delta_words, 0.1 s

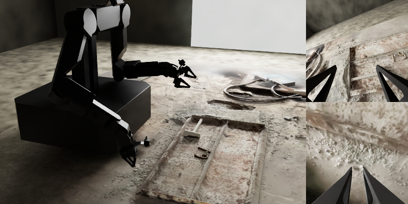R -91 824 1432, 26 96 -3, -6 -1 -100, 26. L 220 583 1939, 88 37 -31, -43 30 -85, 99. Camera 879, 0 34 94, 100 0 0

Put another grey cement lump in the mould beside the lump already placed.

R right 32 up 29 near 2 cw 1 tipright 3 close 26 L up 1 near 2
